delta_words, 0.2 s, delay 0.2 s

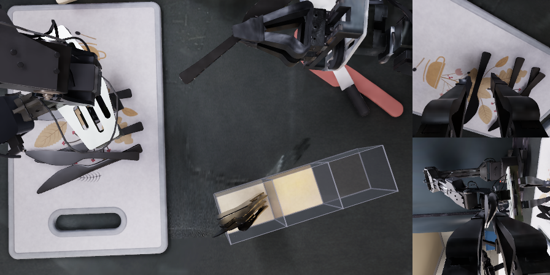R 48 488 147, -99 0 13, 0 100 -1, 6. L -131 670 108, 1 100 1, 47 0 -88, 26. Camera 709, 2 100 7, 100 -2 0

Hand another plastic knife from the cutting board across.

R right 0 tipaway 0 close 6 L left 1 down 6 away 2 cw 15 open 1
